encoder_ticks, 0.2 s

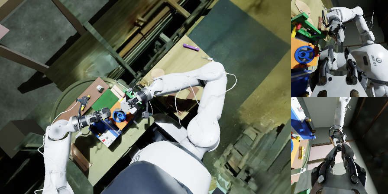R joints -25 -24 -12 -105 -114 49 -31, 330 -81 336, 20 95 26, -12 -24 96, 13. L joints 12 -60 -3 -70 -63 -28 -75, 368 -17 354, -46 -87 -18, -32 -2 95, 32. Camera 231 -151 1132, 7 -8 -99, -73 -68 0
1759,1776,1916,855,754,2605,1693,13,2179,1371,2012,1253,1336,1728,1198,32

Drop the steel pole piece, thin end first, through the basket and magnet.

1759,1776,1916,855,754,2605,1693,6,2181,1364,2017,1242,1346,1734,1218,32
